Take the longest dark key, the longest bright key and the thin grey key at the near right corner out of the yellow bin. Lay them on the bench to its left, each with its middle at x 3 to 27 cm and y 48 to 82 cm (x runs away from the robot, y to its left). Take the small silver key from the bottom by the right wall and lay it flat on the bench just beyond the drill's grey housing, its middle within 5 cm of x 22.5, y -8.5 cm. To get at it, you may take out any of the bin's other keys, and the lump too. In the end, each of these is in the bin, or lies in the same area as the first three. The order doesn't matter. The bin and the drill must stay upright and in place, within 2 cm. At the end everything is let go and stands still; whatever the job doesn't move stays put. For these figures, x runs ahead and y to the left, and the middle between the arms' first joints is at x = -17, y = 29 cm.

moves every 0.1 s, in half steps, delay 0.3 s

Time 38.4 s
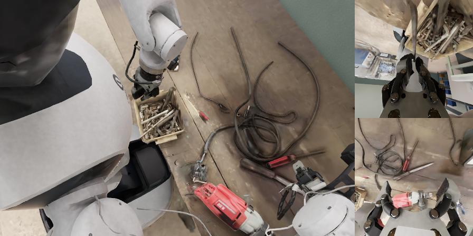C571 R592641256545580541567500426121e516618176 L476664326475594478574504433005e462557386

L495500571500510500496e464482513
L499498549
L500498548501504498496
L498500562501508498496e474478500
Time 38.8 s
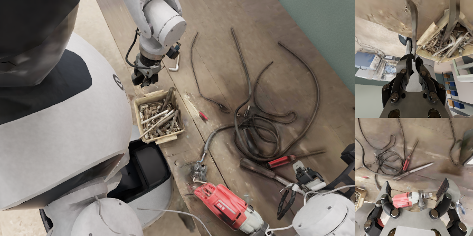C571 R592641256545580541567500426121e516618176 L475664336474594480571504429005e456556389

L496500572501508498496e473470491
L498498551503506499496
L499498549501506498496
L498498562499510497496e482480491
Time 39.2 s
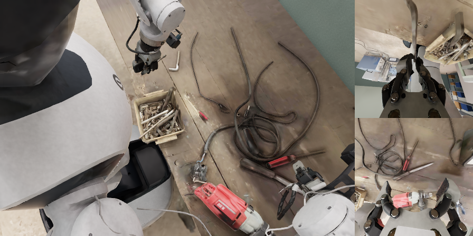C571 R592641256545580541567500426121e516618176 L475664349475595482565503424005e451553391

L498500573501508498496e482478491
L498498553
L497498549500504500496
L498498562501510498496
